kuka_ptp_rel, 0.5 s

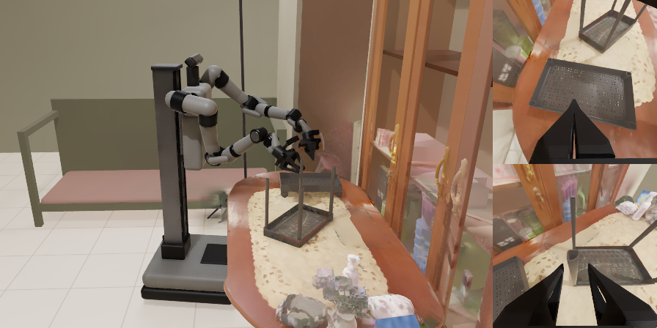R joints 12 -18 11 -140 -24 64 0, 549 -337 194, 76 -46 -46, -51 -86 0, 40. L joints -43 17 -42 -79 17 32 -45, 617 -60 150, 20 -71 -67, -96 -28 0, 0. Torso joints 504. Base. Camera 502 -2062 842, -10 93 -34, 99 10 0

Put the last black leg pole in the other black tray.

R: PTP_REL {A1 -0.98, A2 1.40, A3 -1.54, A4 -4.23, A5 -0.26, A6 5.21, A7 -1.10}
R: GRIP(40.4)
